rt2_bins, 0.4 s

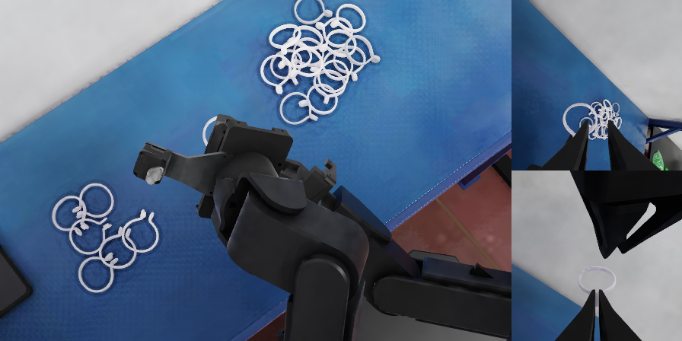R 508 23 154, 92 27 30, 9 -86 49, 3. L 530 36 209, 75 -22 -63, 35 -68 65, 19. Base. Camera 328 142 885, 21 -15 -97, -59 -80 0

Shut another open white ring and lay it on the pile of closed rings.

0 128 118 114 134 148 142 255 129 157 113 135 133 123 206 128 128 128
